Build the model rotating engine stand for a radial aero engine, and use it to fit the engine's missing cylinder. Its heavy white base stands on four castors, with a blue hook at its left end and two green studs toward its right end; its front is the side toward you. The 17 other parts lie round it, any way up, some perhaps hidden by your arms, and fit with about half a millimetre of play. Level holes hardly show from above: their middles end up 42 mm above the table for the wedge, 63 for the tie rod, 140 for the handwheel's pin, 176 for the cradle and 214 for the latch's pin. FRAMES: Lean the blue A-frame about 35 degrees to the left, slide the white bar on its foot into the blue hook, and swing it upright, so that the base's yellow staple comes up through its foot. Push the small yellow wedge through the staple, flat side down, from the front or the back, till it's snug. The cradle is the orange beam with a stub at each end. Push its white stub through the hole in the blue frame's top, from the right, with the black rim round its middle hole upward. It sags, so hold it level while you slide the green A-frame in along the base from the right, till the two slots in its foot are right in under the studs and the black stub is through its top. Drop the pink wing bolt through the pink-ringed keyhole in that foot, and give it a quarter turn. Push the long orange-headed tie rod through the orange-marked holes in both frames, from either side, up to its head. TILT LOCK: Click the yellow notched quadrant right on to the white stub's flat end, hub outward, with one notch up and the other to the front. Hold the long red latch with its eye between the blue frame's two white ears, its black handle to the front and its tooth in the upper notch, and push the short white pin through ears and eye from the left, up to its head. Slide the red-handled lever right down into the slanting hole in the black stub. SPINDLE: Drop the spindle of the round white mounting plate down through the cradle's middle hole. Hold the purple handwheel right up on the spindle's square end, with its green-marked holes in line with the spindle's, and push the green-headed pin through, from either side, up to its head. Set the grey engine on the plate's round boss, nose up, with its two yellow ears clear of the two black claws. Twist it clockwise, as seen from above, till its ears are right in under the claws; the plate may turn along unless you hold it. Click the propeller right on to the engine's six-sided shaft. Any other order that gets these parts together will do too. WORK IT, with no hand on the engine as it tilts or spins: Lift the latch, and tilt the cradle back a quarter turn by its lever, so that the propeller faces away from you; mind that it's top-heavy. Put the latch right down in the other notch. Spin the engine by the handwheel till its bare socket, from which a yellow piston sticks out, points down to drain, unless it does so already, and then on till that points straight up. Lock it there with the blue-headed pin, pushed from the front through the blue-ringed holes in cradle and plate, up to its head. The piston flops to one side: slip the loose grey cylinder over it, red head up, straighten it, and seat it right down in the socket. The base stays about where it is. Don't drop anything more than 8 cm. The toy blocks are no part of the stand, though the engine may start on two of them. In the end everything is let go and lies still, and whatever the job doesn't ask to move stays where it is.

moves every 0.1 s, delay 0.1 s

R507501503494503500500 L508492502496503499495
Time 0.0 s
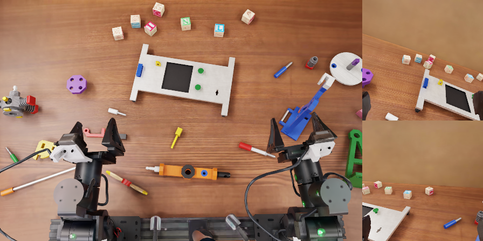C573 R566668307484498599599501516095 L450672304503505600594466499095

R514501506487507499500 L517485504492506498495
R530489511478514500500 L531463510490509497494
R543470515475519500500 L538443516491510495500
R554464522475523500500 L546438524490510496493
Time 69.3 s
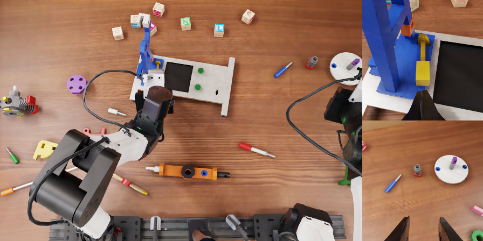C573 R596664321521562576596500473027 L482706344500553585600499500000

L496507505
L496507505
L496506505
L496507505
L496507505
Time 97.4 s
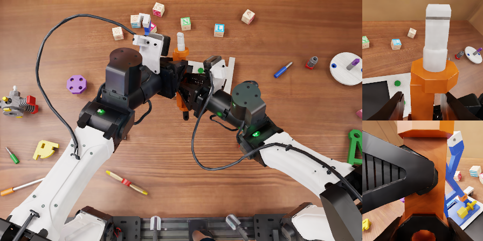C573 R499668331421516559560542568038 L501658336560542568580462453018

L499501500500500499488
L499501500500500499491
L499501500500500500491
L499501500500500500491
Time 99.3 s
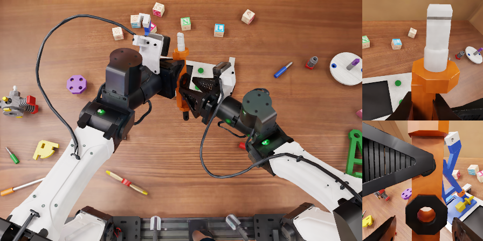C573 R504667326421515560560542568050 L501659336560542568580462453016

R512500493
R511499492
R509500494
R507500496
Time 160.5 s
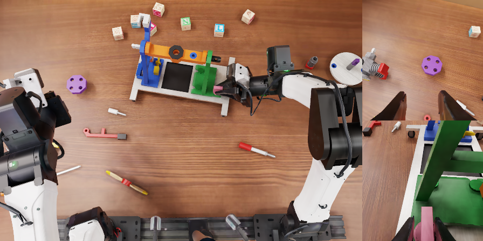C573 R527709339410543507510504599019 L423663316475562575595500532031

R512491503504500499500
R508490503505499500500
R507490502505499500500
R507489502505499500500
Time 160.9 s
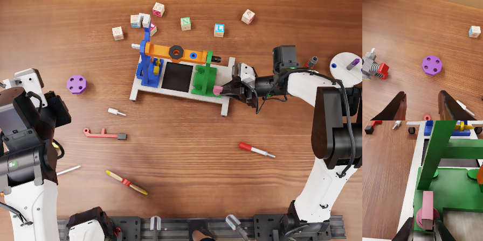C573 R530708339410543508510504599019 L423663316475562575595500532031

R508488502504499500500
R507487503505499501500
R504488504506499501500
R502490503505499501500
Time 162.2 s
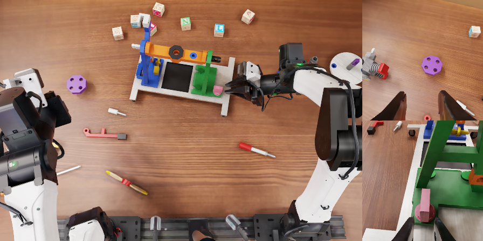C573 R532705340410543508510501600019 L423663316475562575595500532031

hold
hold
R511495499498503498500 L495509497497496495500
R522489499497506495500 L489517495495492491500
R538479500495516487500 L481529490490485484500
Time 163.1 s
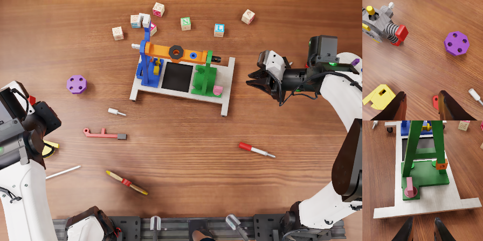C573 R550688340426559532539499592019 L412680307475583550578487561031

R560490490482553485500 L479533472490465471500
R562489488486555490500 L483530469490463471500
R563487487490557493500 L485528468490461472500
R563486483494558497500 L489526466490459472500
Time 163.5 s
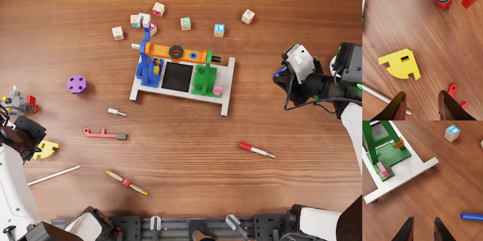C573 R567678336457570557578498562019 L405692294487595527543481588031

R563485480498558499500 L492525466490458472500
R561485475501556501500 L496523467490458473500
R560486472503554503500 L499522469490458474500
R553490472503548504500 L503520476492464478500
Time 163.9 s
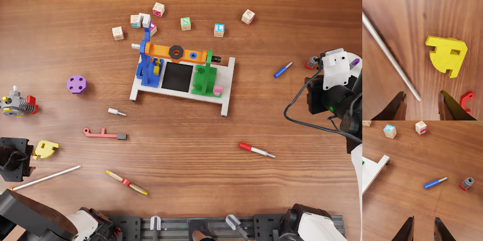C573 R583667328491566575599496515019 L402701281508599511495490599031

R547494474503542505500 L505520482493469482500
R536502480502532504500 L506517491496479488500
R528507484500525503500 L507517496498485491500
R519512490498517502500 L508512498499491494500
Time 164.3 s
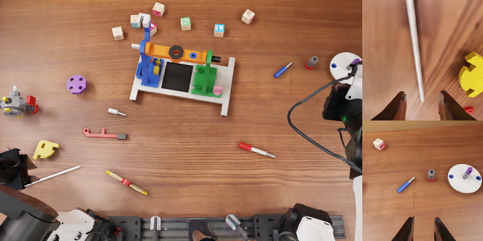C573 R593661322513560579599500483019 L402706276519598508470498595031

R515512494497512501500 L509509498499495495500
R511513497496509501500 L508506498499497496500
R510513497496507500500 L508506498499497496500
R509513498496506500500 L508506498499498496500
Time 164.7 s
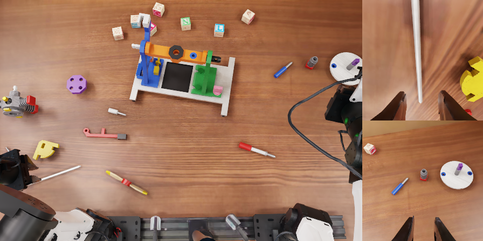C573 R594661321517559579598501478019 L402707276520598508467499594031

R508513498496506500500 L508505498500498496500
R507512499497505500500 L506504499500499497500
R504509499497503500500 L504502499
R502505500 L502501500
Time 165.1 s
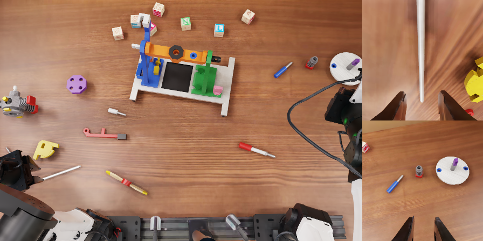C573 R596664320521562576596500473019 L404708276523597508466500594031

hold
hold
hold
hold
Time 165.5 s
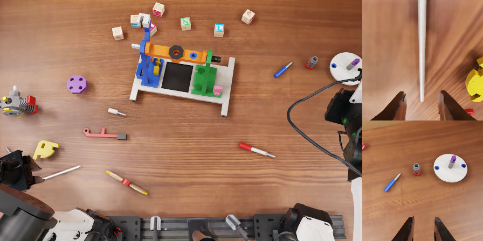C573 R597665320522562575596500472019 L404708276523597508466500594031

L503509501
L505517501
L507518501499500499500
L507515501498500499495
L505512503499500500495
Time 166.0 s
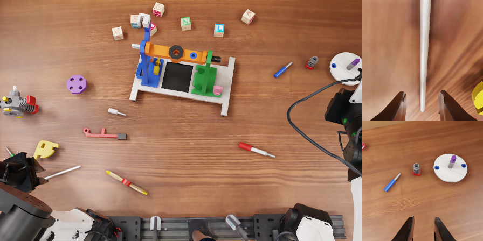C573 R597665320522562575596500472019 L405714276522597509464500593029

L506510503
L506509503
L505506503
L504505503
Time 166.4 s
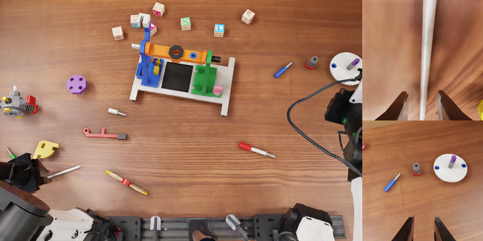C573 R597665320522562575596500472019 L406717276522597509463500593026

L504506503
L505508503
L505507503
L504503503
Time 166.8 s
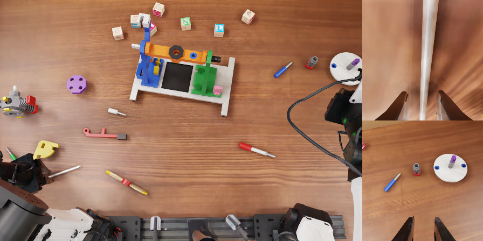C573 R597665320522562575596500472019 L407719276522597509463500593026

L503501503
L502500503
L502500503
L502500503
L502500502
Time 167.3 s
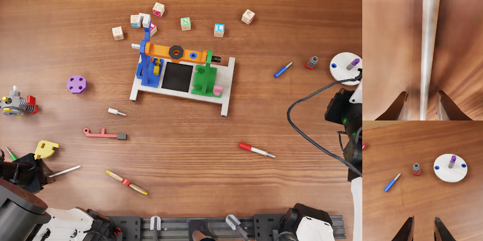C573 R597665320522562575596500472019 L407720277522597508464501593026

hold
hold
hold
L500500500500500500473
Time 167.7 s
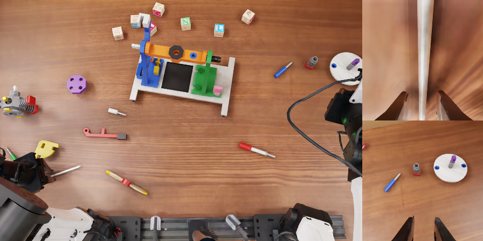C573 R597665320522562575596500472019 L407720277522597508464501593016

L500500500500500500473
L500500500500500500493
L500500500500500500494
L500500500500500500494
L500500500500500500494
L500489500
L501477499
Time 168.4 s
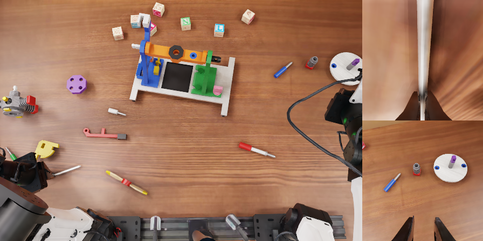C573 R597665320522562575596500472019 L408719277523597508464501593006

L498472501
L491470506503500504494
L488478507503500505494
L491486506503500504494
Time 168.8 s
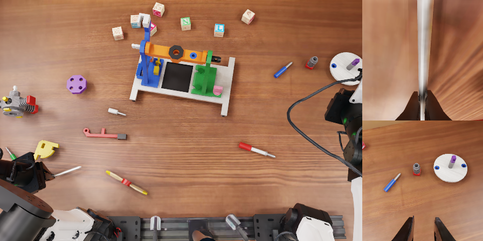C573 R597665320522562575596500472019 L409713276525597506465503593006

L492490505502500504494
L493490504502500504494
L493490504502500504494
L492490504502500504494
L493492504502500503494
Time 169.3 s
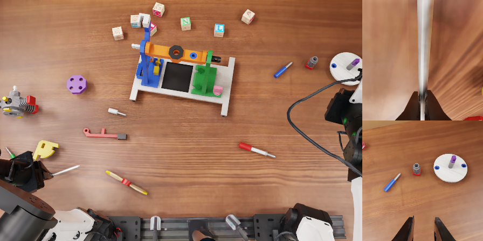C573 R597665320522562575596500472019 L408712276524597507464502593006

L496496502
L499498500
hold
hold
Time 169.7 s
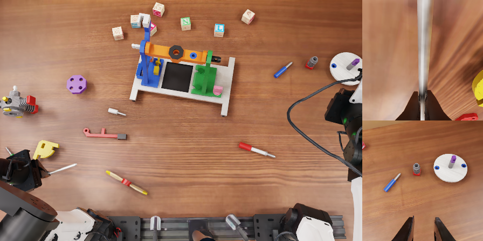C573 R597665320522562575596500472019 L407711277522597508464500593006

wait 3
L500489505501501501494
L502478509502502501494
L503467528506506504494
L504462545510509505494
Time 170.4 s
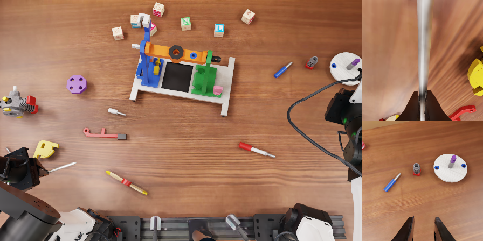C573 R597665320522562575596500472019 L408705280521597508468499595006

L508465561513511504494
L511469569515511502494
L516478573514511499494
L519486575513511497494
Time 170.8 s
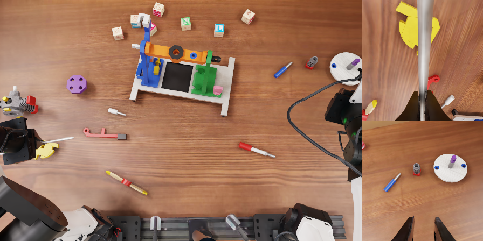C573 R597665320522562575596500472019 L409691301515597521484481597006

L523496575511510495494
L526500576511510494494
L530506575510510493494
L534511573509510493494
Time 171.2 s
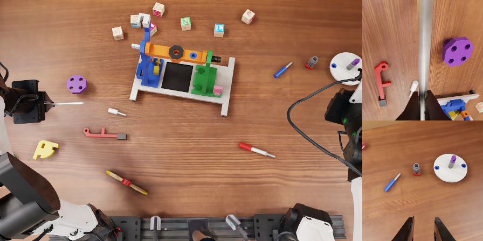C573 R597665320522562575596500472019 L416689327520593532498467595006

L539517570508510493494
L542520567507510492494
L546525563506509492494
L549529560506509492494
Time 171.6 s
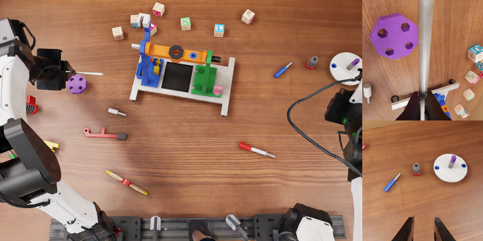C573 R597665320522562575596500472019 L428693352527588540509457590006

L551533551504508492494
L551534543503507492494
L546530529501505494494
L541525518499503495494
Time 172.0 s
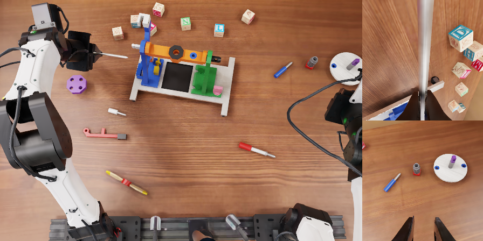C573 R597665320522562575596500472019 L444701368535583543515450585006

L531518507498501496494
L524514503498500497494
L514513499498499498494
L507514497497499498494
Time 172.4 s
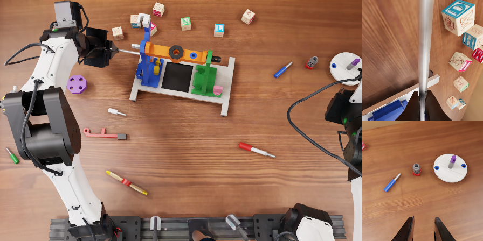C573 R597665320522562575596500472019 L452702371537582544516448584006

L504516495496499499494
L503515495496500499494
L502515495497500499494
L502515495497500499494
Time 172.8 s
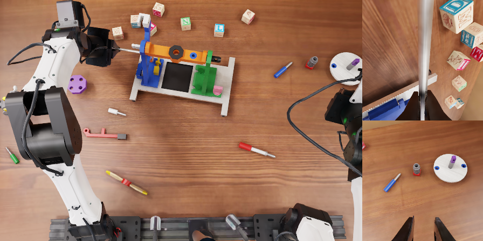C573 R597665320522562575596500472019 L452702371537582544515448584006

L502515495497500499494
L502511497
L502508498
L502506499
